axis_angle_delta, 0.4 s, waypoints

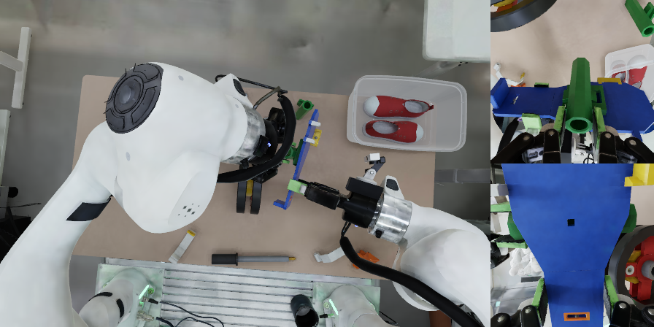R 439 -101 264, 26 92 -30, 7 -33 -94, 59. L 503 -69 317, 1 -55 -84, 96 -22 15, 29. Camera 448 11 819, 5 0 -100, 8 -100 0

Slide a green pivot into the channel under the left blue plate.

right position: 0.0 0.0 0.0; rotation: -0.94 0.22 0.25 0.1; gripper: 1.8
left position: 1.1 -0.3 0.2; rotation: -0.41 0.21 -0.89 0.2; gripper: 0.0
